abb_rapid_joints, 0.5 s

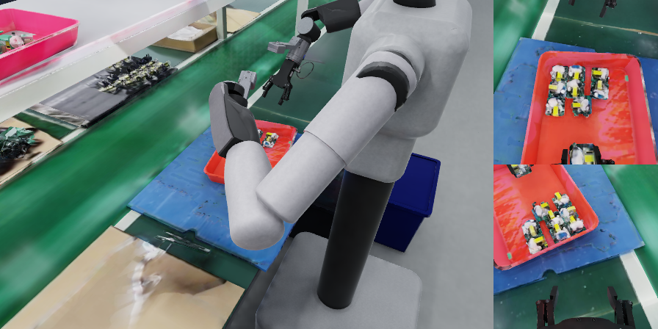R joints 39 79 -62 -98 40 12 49, 387 -252 88, 20 60 -77, 95 -32 0, 69. L joints -32 45 54 -117 -18 59 -42, 344 39 80, 13 -50 -86, -97 -25 0, 36. Camera -49 784 715, 36 -68 -64, -89 -46 0
T_ROB_R: MoveAbsJ [38.8,78.9,-62.1,-97.9,39.6,11.7,48.7], vmax, fine, tool0;
T_ROB_R: g_MoveTo 69.1;
T_ROB_L: MoveAbsJ [-32.1,45.4,53.6,-116.6,-18.0,58.8,-42.0], vmax, fine, tool0;
T_ROB_L: g_MoveTo 36.2;

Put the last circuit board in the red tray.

T_ROB_R: MoveAbsJ [35.6,84.6,-62.2,-96.7,46.8,7.0,44.3], vmax, fine, tool0;
T_ROB_R: g_MoveTo 70.4;
T_ROB_L: MoveAbsJ [-37.8,41.2,58.9,-113.9,-15.7,59.0,-45.1], vmax, fine, tool0;
T_ROB_L: g_MoveTo 26.2;
